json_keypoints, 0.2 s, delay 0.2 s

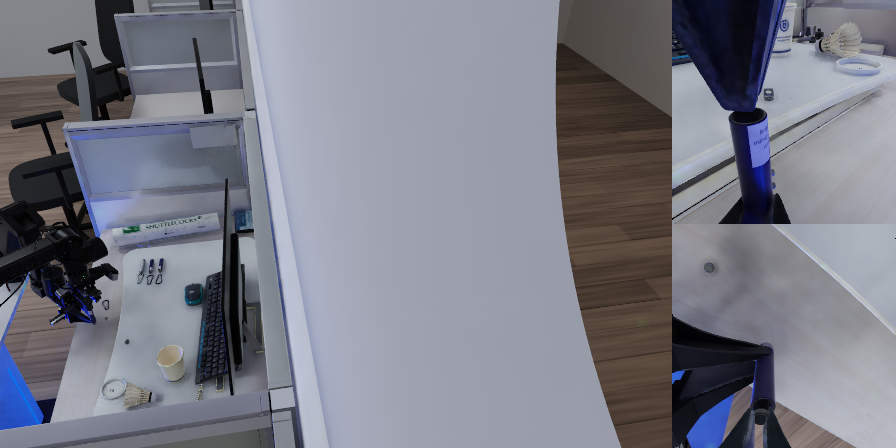R 334 -22 134, -2 -2 -100, 63 -78 0, 7. L 328 -16 70, 71 -70 -8, -70 -71 2, 11. Camera 874 -1278 1305, 13 79 -60, 99 -16 0
{"right": {"points": [336.1, -19.8, 254.0, 325.4, -11.4, 134.0, 342.5, -32.5, 134.1]}, "left": {"points": [242.4, 67.6, 79.4, 316.5, -27.7, 70.2, 338.6, -5.2, 69.7]}}

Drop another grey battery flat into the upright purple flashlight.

{"right": {"points": [335.8, -20.9, 251.1, 328.0, -15.1, 131.1, 340.7, -30.6, 131.2]}, "left": {"points": [242.4, 67.5, 79.3, 320.5, -23.6, 70.2, 334.6, -9.3, 69.9]}}
